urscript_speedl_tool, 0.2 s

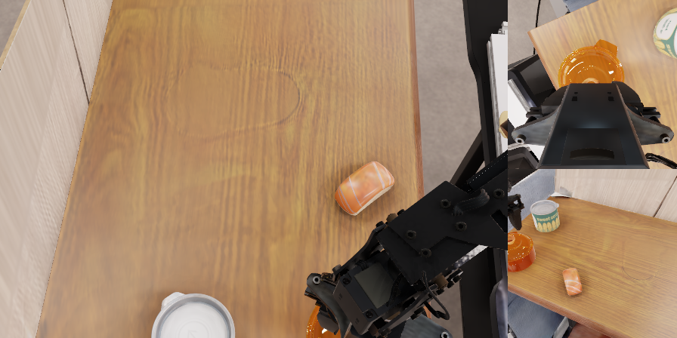R 77 476 110, -2 100 -1, -90 -1 43, 37. Camera 566, -1 89 45, 100 1 0

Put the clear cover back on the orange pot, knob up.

speedl(in_tool([-0.095, 0.044, -0.129, 0.10, -0.07, 0.01]), a=5)
rq_move(64)
